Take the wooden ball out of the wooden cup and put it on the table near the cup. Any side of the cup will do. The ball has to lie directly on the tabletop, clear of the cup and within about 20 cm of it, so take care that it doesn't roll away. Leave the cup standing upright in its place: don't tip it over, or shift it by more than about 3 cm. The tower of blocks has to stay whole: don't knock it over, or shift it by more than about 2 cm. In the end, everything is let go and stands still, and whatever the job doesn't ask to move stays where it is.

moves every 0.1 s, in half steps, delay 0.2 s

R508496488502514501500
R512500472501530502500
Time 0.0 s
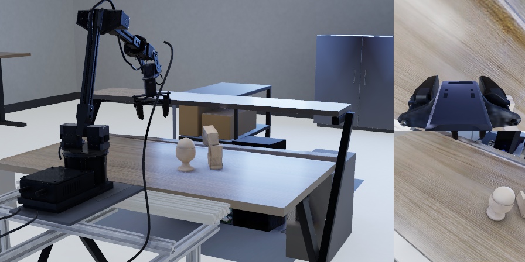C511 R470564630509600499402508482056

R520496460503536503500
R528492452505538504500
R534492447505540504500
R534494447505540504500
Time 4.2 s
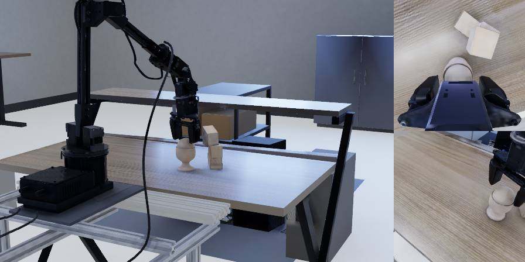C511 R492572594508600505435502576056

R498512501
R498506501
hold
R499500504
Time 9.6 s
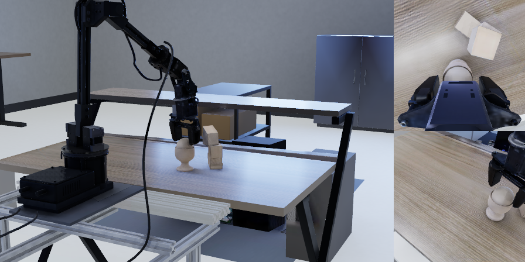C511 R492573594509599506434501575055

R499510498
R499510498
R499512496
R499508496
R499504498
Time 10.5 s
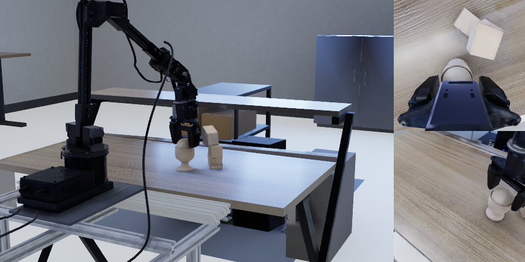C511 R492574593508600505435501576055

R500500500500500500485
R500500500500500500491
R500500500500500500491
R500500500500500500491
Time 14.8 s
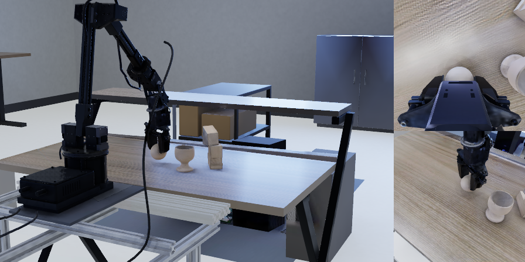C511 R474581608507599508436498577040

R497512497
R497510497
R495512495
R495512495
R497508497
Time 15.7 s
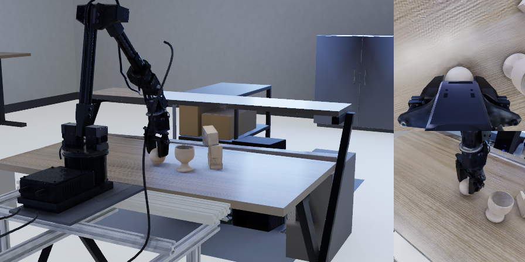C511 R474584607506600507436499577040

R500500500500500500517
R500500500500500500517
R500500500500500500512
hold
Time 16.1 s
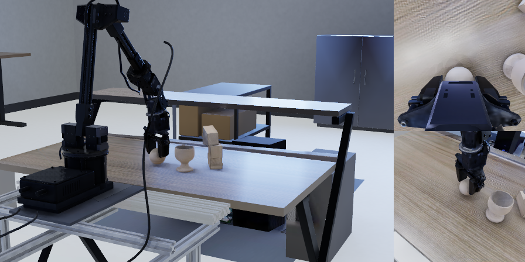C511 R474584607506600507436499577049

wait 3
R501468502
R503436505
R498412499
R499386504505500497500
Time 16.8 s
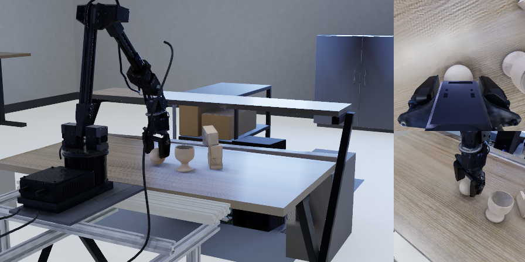C511 R473583606505600503436500577055

R499424504505500497500
R500464506507498496500
R499488502
R499492502
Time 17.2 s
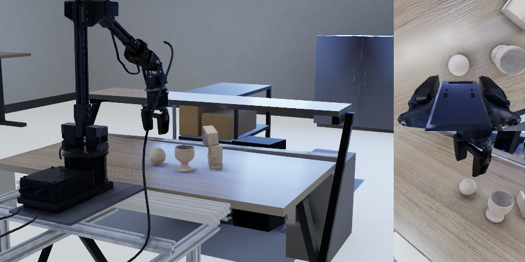C511 R473569606505600504436500577055

R502490501
R500490500
R500494500
hold
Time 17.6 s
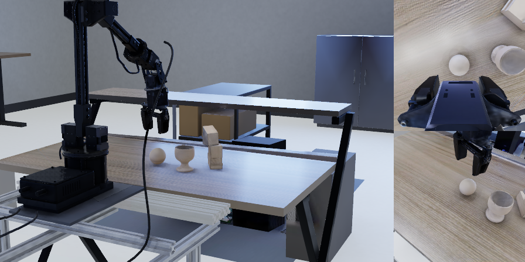C511 R473568607505600505436500577055

hold
hold
hold
hold
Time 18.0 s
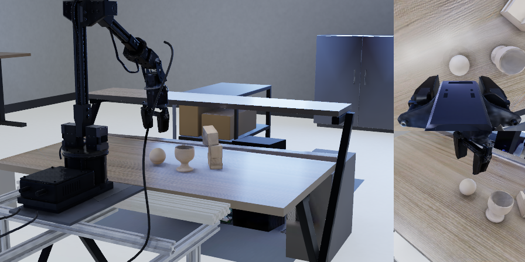C511 R473568607506600505436500577055

hold
hold
hold
hold
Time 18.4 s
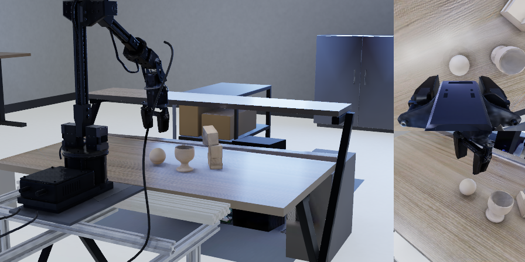C511 R473568607506600505436500577055

hold
hold
hold
hold
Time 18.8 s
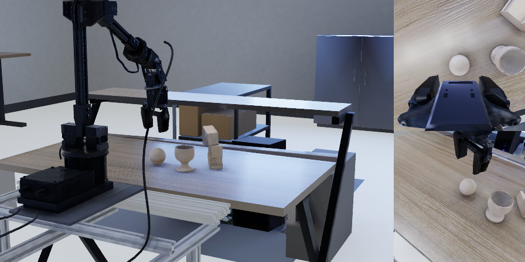C511 R473568607506600505436500577055

done
